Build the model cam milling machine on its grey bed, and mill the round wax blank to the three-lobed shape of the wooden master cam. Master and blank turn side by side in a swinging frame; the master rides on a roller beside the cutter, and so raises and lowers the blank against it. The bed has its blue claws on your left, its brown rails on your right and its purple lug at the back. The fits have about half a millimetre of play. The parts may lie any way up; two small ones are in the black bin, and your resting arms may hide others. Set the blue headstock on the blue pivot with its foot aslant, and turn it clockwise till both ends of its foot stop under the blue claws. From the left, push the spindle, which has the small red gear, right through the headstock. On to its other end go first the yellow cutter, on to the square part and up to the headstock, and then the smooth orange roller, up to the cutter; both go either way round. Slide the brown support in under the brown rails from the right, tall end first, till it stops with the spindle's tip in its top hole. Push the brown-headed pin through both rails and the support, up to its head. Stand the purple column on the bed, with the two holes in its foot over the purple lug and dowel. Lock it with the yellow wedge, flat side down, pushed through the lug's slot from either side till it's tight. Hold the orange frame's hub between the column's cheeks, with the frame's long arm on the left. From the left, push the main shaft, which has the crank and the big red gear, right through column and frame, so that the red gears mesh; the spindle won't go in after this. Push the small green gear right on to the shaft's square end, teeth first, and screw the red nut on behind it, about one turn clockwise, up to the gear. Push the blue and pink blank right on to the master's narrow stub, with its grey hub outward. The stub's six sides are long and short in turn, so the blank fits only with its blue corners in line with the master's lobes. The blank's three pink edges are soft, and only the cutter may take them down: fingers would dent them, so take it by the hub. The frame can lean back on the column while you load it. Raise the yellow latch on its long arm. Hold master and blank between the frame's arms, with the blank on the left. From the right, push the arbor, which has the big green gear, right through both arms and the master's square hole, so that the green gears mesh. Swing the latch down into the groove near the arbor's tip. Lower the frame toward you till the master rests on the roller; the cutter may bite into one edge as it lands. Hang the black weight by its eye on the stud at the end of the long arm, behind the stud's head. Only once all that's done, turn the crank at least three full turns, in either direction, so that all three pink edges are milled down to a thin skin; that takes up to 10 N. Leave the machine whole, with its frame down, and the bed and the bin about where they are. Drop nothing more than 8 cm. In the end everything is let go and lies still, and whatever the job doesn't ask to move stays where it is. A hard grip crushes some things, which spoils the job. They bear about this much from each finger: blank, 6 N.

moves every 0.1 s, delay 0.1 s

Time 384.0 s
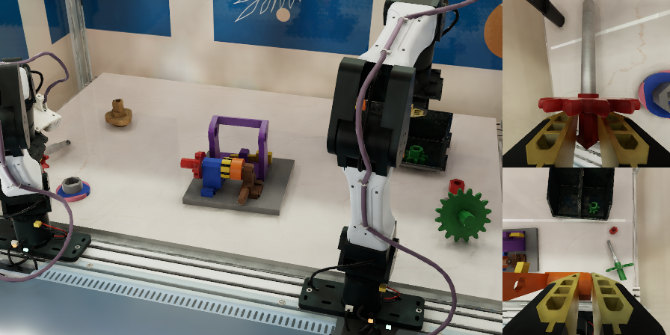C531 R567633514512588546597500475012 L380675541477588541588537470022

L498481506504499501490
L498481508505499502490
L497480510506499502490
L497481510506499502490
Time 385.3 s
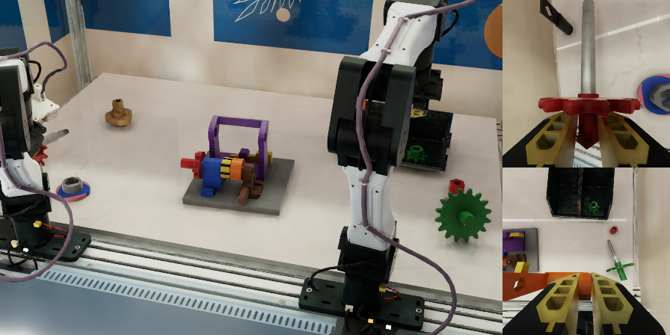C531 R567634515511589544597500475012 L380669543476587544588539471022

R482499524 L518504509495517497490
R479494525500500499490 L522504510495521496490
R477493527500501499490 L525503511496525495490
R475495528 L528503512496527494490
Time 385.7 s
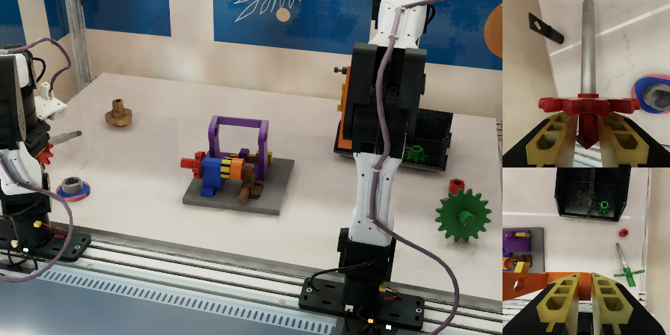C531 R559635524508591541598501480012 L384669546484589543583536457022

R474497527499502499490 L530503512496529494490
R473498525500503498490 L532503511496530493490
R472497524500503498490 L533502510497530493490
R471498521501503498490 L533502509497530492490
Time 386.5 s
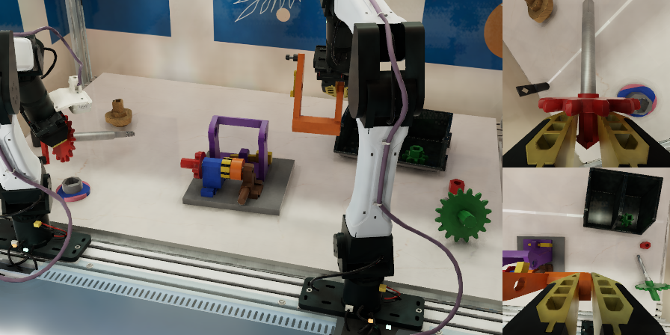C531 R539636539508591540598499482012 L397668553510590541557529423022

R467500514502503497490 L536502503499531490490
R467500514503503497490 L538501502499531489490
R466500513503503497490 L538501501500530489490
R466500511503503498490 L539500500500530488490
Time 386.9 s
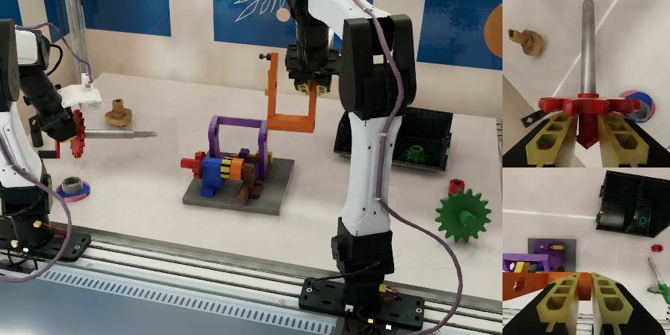C531 R527637543509591541598498482012 L404667557524589538537528411022

R465500510504503498490 L539500499500530488490
R467498507504503498490 L539499499501530487490
R469496505505503498490 L539498497501530486490
R470496505505503498490 L540498496502529486490
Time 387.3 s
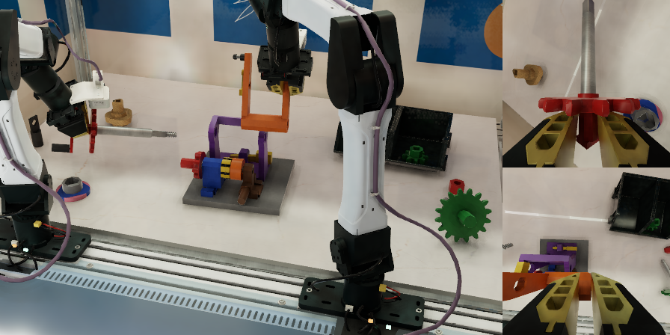C531 R514638546509590543598499483012 L411666560538586533515530406022

R473499504505503498490 L539497495502527486490
R479501503504503498490 L534498494501522487490
R483501502503502498490 L529498493501519487490
R486499503503502498490 L525498492500517488490
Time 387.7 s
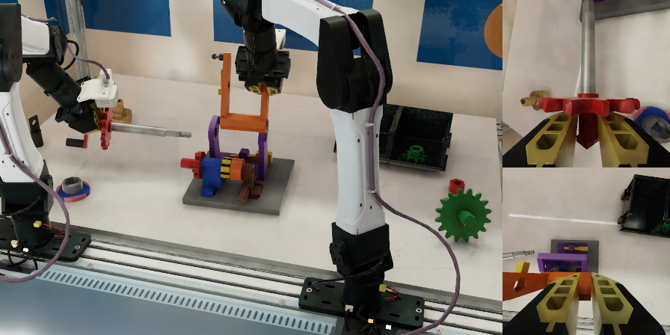C531 R504639546509588546598499482012 L419664561550582528496534406022

R486497503503502498490 L523498492500516488490
R488498502503501497490 L521498492499514489490
R494499502503501497490 L521498490498512490490
R501500502502502497490 L522498489498510490490
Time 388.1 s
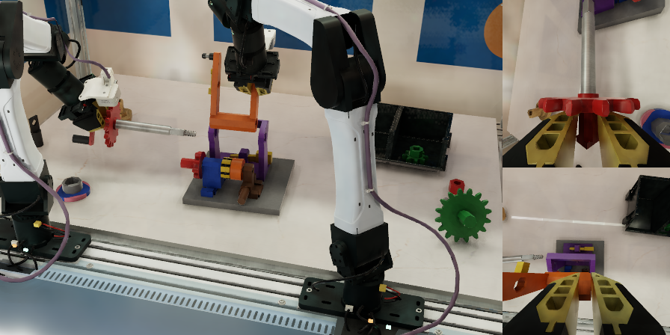C531 R500638547508588547598500482012 L421663562555579526489538408022

R505499503503502498490 L522498488498509491490
R506500502503502498490 L521497489498508491490
R507501502503502498490 L520497490498507491490
R507501500502502497490 L517497491498506491490
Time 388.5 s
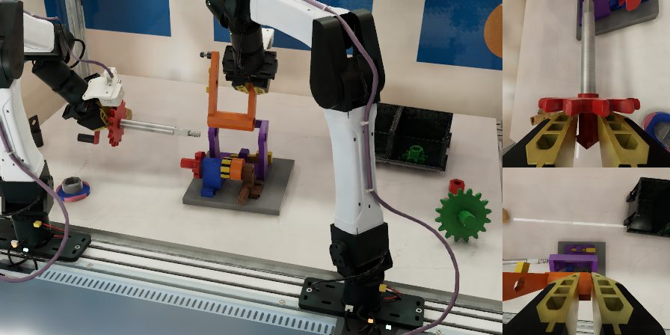C531 R499639548508587549598501482012 L424663562557578524485539409022

R507500499501501497490 L515497492498505491490
R507498498501501498490 L514497492498504492490
R507498498501501498490 L513498492498504492490
R507498498501501498490 L513498492498504492490
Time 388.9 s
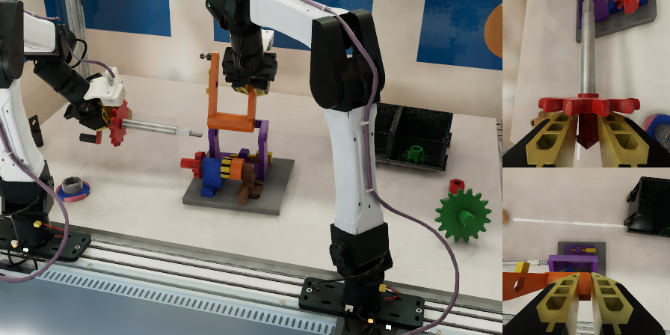C531 R499639548508587549598501481012 L425663561558578524485539409022

R507498498501501497490 L512498492498504492490
R507498498501501498490 L511498492498504493490
R506497498 L509500493498503494490
R505496498 L506501494498502496490
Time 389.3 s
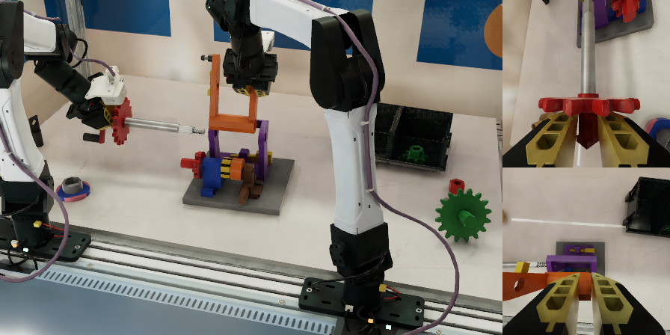C531 R500640548510587549598499481012 L427661561562575522484540410022

R503494499 L503503495498502497490
R502494500 L501504495
R501496500 L500505496
L499504497
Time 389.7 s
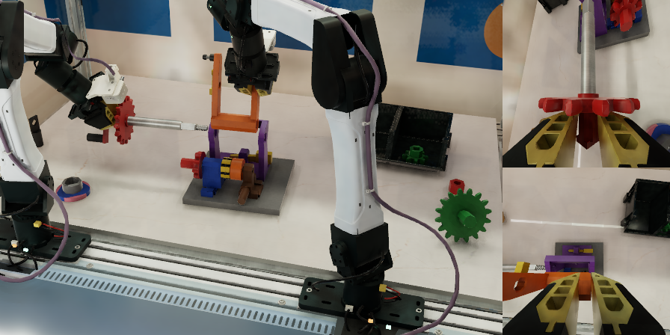C531 R501639548510586550598500480012 L429661560565573521484540410022

L499503499
L498502499
L499502499
L499502499
L499502499
L499502499
L499502499
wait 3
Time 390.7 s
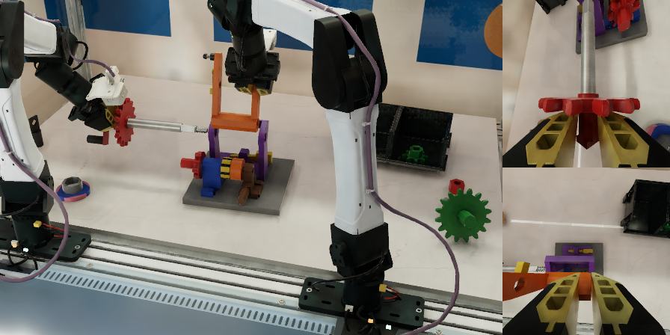C531 R501639548510586550598500480012 L429662560565573520484539410022

hold
R500502500
R500504501501500500490
R500504501
R500504501
R501503501
R501503501
R501503501
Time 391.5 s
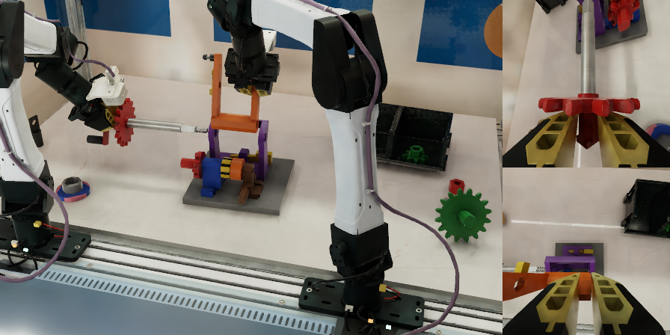C531 R500639548510586550598500480012 L429662560565573520484539410022

R501502500
R501502500
R501502500
R501502500
hold
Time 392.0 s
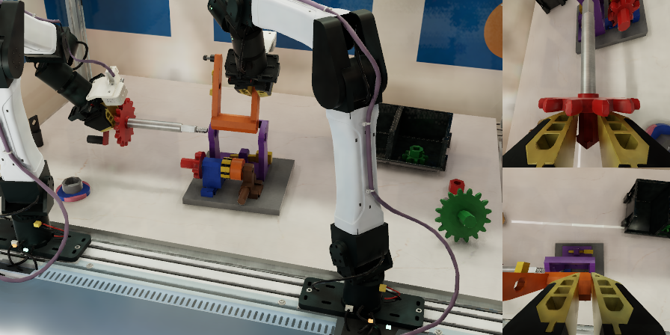C531 R501640548510586550598500480012 L429662560565573520484539410022

hold
hold
hold
hold
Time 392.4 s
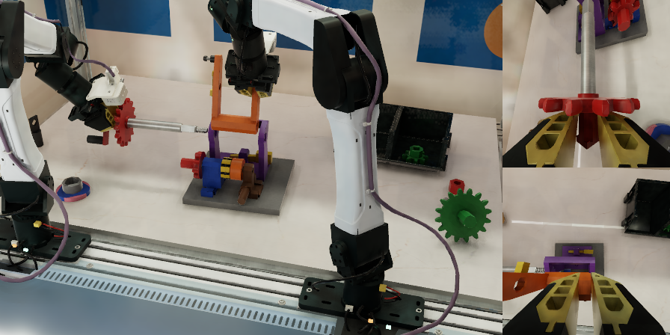C531 R501640548510586551598500481012 L429662560565573520484539410022

R501501500
hold
R501502501
R501502501
R501503501
R501503501
R501503501
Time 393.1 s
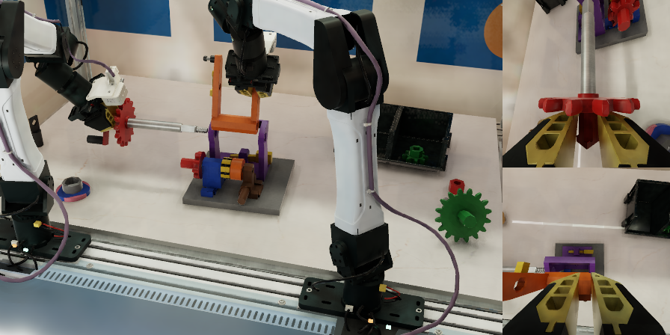C531 R501640548510585551598500481012 L429662560565573520484539410022

R501504501
R501504502
R501506502
R501508503
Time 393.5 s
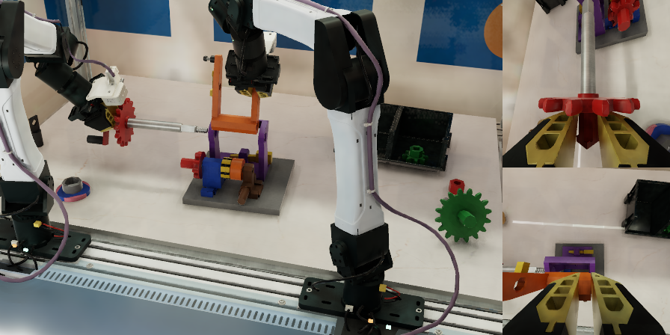C531 R501640548510585551598500481012 L429662560565573520484539410022

R501510504
R501513505
R501514505
R500500500500500500490
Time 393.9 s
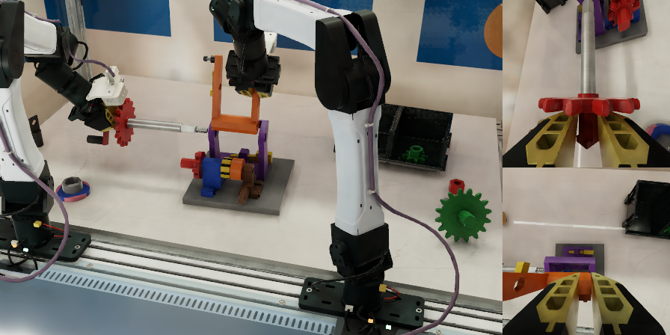C531 R501640548509585552598501481012 L429662560565573520484539410022

hold
hold
hold
hold
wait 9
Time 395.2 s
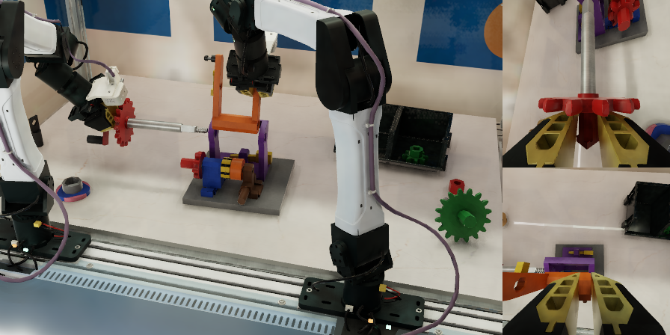C531 R501640548510585553598501481012 L429662560565574520484539410022

R498501499
R498500498497501500490
R498499498
R498499497
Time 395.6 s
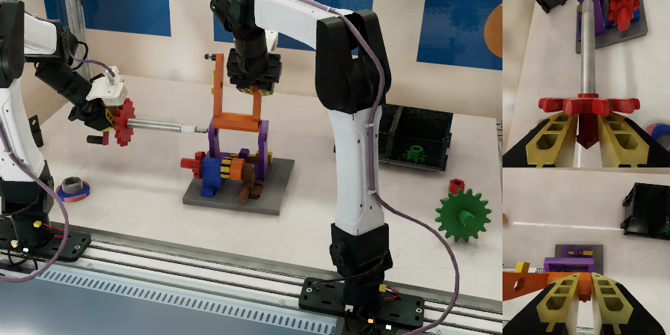C531 R501638549510585552598501481012 L429662560565574520484539410022

R499503496
R499506497
R498506499
R497506499
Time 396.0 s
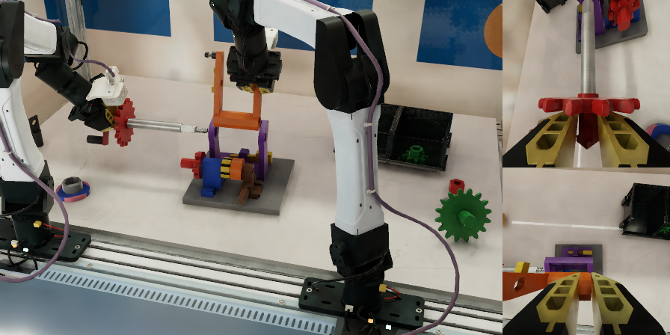C531 R501638548510585551598500481012 L429662560565574520484539410022

R497506499
R497506500
R497507500
R498507500
R498506500
R498505499
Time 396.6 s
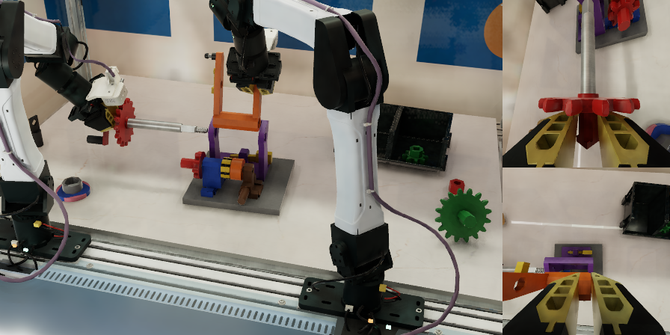C531 R501638548511585551598500480012 L429662560565574520484539410022

R498504499
R498504499
R498504499
R498504499
R498504499
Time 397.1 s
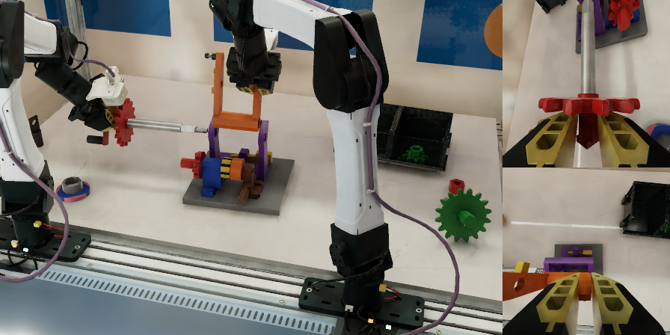C531 R501639548511585551598500480012 L429662560565574520484539410022

R498504500
R498502500
R498501501
R498500501
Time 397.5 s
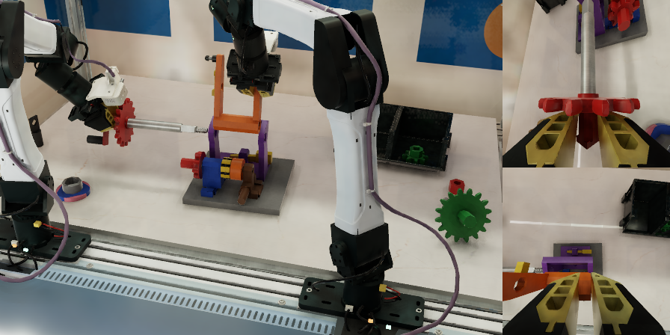C531 R502640548511586550598499479012 L429662560565574520484539410022

R498500500
R498500500
hold
hold
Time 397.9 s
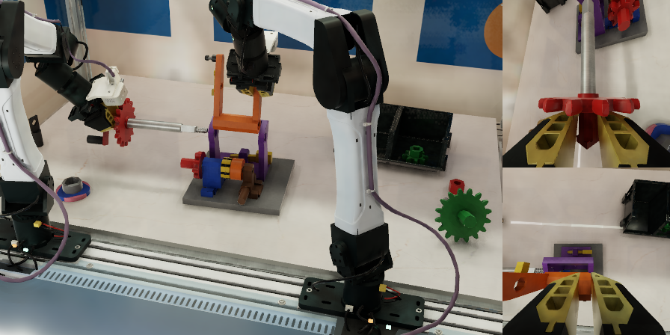C531 R501640548511586550598500480012 L429662560565574520484539410022

hold
hold
R498500500
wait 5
R500500500
R499501500
hold
R499502500
R499503500
R500503500
R500504500
R500504501
R500504501
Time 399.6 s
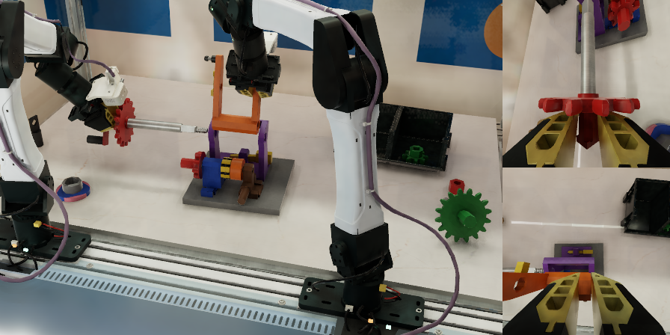C531 R501640548510586550598500479012 L429662560565574520484539410022

R500503501
R499503500
R499503500
R499503500
R500502501
hold
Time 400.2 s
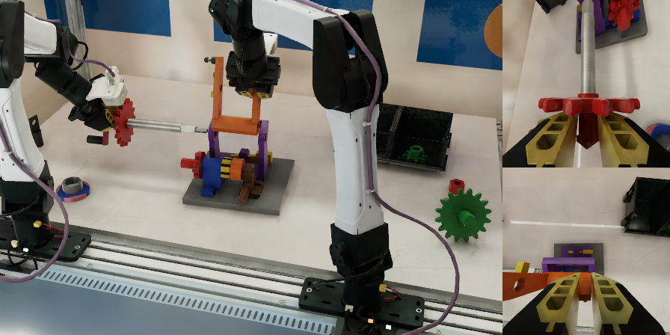C531 R501641548511586550598500479012 L429662560565574520484539410022

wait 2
R500502501
R500504502
R500506503
R500507503
R499507504
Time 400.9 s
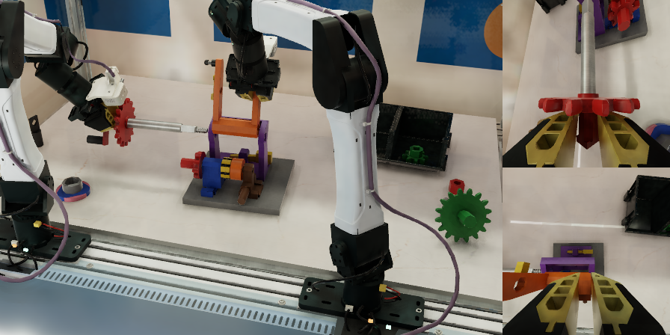C531 R501643548511586550598500479012 L429662560565574520484539410022

R499507504
R499507505
R499506505
R500506506
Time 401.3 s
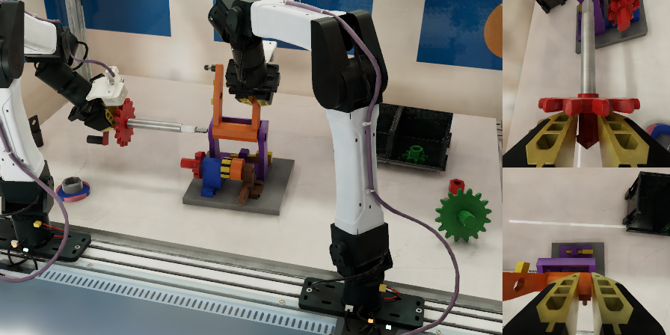C531 R501645549511586550598499479012 L429662560565574520484539410022

R500506506
R500505506
R499504505
R499503505
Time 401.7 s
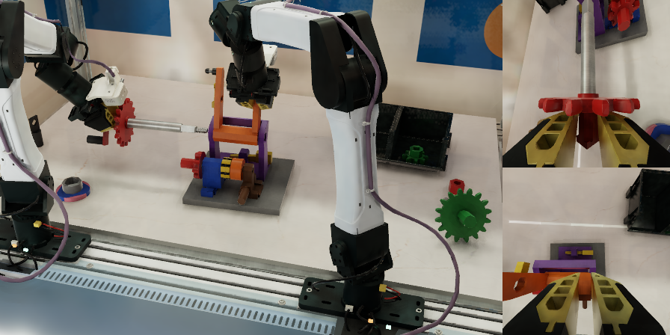C531 R501647550511586550598499479012 L429662560565574520484539410022

R499503504
R499502504
R499501504
R499500504
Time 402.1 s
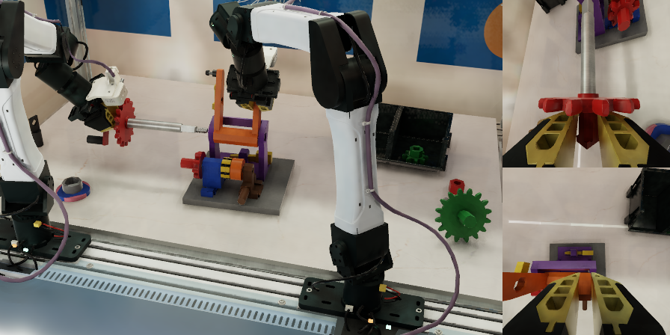C531 R501648550511586550598499479012 L429662560565574520484539410022

R499499503
R499499503
R499499502
R499499502
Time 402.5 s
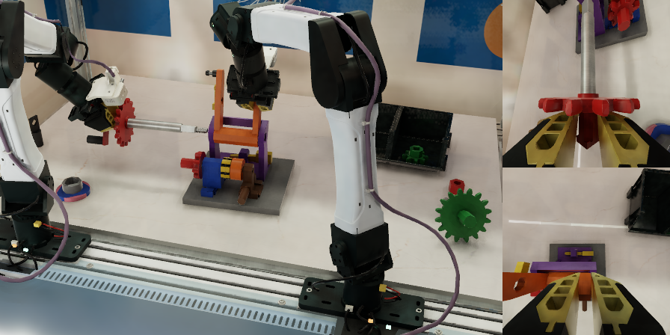C531 R501648550511586550598499480012 L429662560565574520484539410022

R499499501
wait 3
R500499501
R501500501501500501490
hold
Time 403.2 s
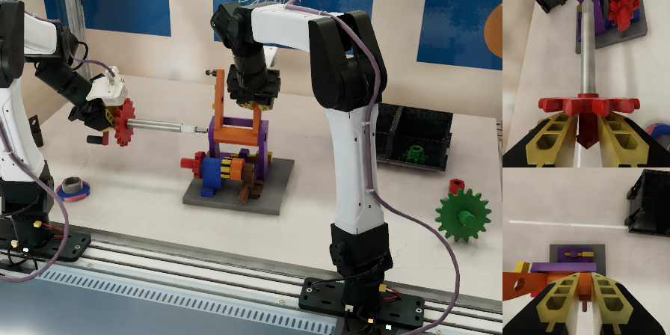C531 R501648551511586550598499480012 L429662560565574520484539410022

hold
R500497499
R500497499
R500497499
R500497499
R500497499
R500497499
R500497499
R500497499
R500498499
R500497499
R500497499
R500497499
R500497499
R500497499
R500497499
R500498499
R501498499
hold
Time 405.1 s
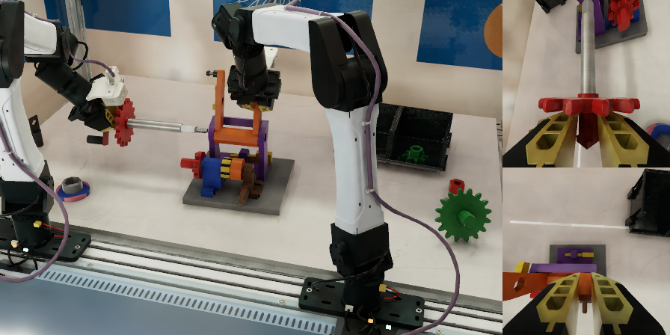C531 R502649551510586551598500480012 L428662560565574520484539410022

hold
hold
hold
R500500500
hold
hold
hold
hold
hold
R499500500
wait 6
R499499500
hold
hold
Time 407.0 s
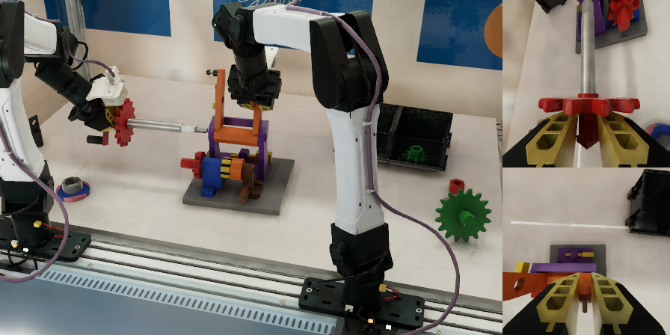C531 R502649551510586551598501480012 L428662560565574520484539410022

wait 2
L502500499
L505501498500500501490
L507501498
L509501498
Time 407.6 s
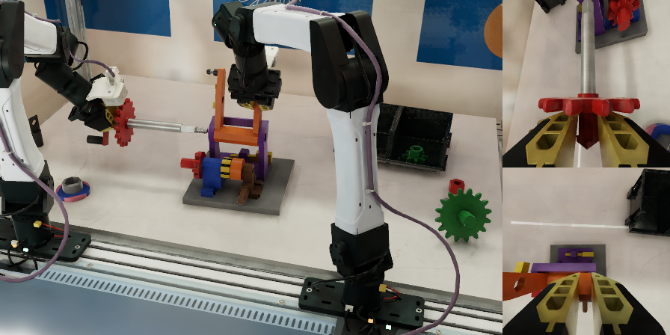C531 R502648551510586551598501479012 L429662559564574520483539410022

L508501498
L508500499
L508499500
L508499500
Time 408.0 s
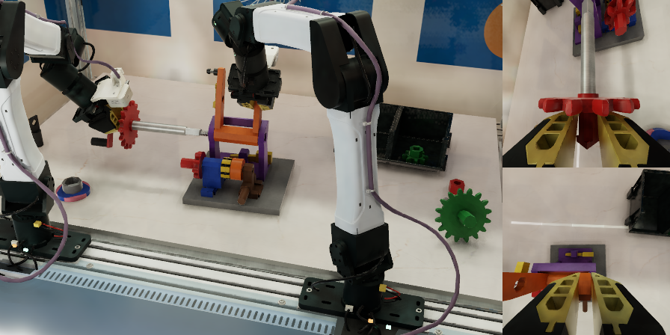C531 R502648551510586551598501479012 L432663558564574517482537409022

L508498500502498501490
L508498500503498501490
L506497501503498501490
L503497501503498501490
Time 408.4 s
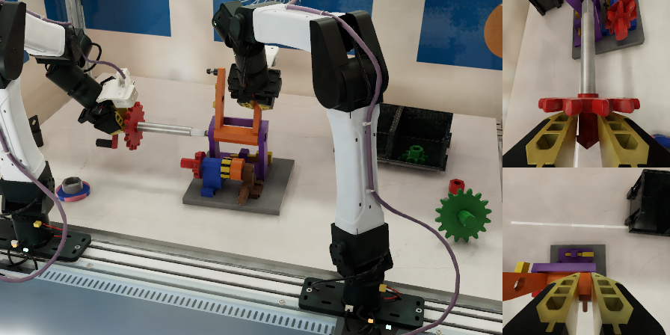C531 R502648551510586551598501479012 L434663558564575517482536408022

L502497501503499501490
L502497501504499501490
L502497501504499500490
L502497501504499500490
